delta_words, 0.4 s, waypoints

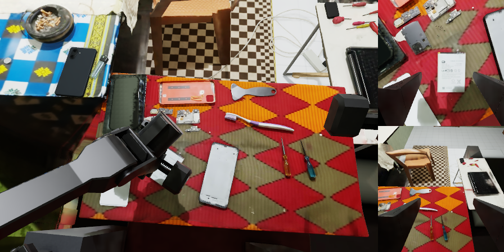R 310 401 191, 7 67 74, 100 -2 -8, 86. L -75 622 140, 17 96 24, 83 -1 -55, 86. Camera 677, 0 94 34, 100 0 0

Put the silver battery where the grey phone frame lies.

L right 5 down 10 near 12 tipnear 1 cw 1 tipleft 1 open 1
